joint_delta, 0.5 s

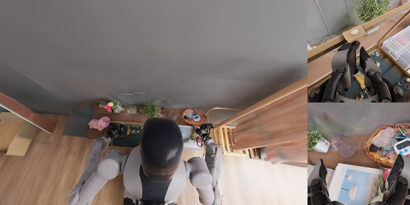R joints -120 -63 121 -117 -26 -24 30, 370 -361 231, 88 37 -30, 23 -89 -40, 108. L joints 138 -56 -116 -119 61 -36 10, 296 307 241, 80 -55 -25, -57 -82 0, 0. Camera 19 18 1316, 45 3 -89, 9 -100 1

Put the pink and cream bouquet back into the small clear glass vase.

R442574630507496378620501
